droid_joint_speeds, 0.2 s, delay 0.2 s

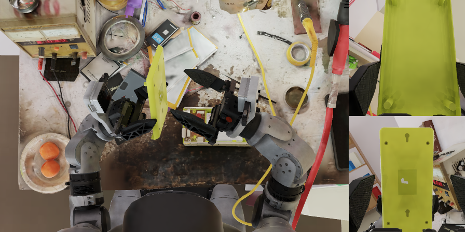R joints -22 -10 -19 -36 64 64 29, 254 -12 279, 39 89 25, 86 -25 -45, 82. L joints -16 6 10 -5 -56 38 -73, 245 35 245, 18 -71 68, -87 21 45, 77. Camera 101 3 977, 16 0 -99, 1 -100 0

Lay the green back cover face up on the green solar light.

[0.01, 0.00, 0.02, 0.02, -0.03, -0.03, 0.06, 0.00, -0.01, 0.01, -0.01, 0.01, -0.01, -0.01, 0.00, 0.23]
